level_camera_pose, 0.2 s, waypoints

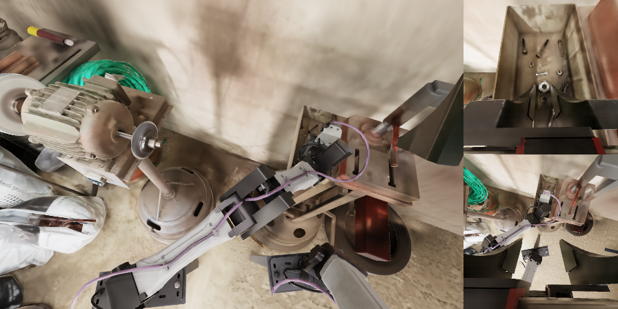R 287 197 127, 8 71 70, 99 1 -12, 87. L 335 618 364, 29 44 85, 94 2 -33, 34. Camera 1552, 3 88 47, 100 -4 0
R572549282508571570599501488087 L584655341529544585594502467034

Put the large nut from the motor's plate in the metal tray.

L583645337530543585594502466006
